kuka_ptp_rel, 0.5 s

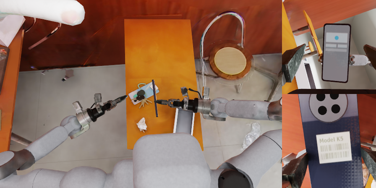R joints -139 -36 59 106 136 3 -54, 383 -16 183, 16 99 -4, 37 -10 -92, 78. L joints 15 -17 59 -101 -124 6 52, 413 121 185, 42 -90 14, -34 -2 94, 87. Camera -11 52 1273, 37 0 -93, -3 -100 -1

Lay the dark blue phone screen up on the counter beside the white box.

R: PTP_REL {A1 -5.26, A2 -1.88, A3 3.43, A4 -2.11, A5 3.03, A6 1.20, A7 -3.65}
R: GRIP(37.0)
L: PTP_REL {A1 4.39, A2 -6.63, A3 -5.89, A4 -4.10, A5 0.95, A6 -4.00, A7 -9.95}
L: GRIP(88.2)
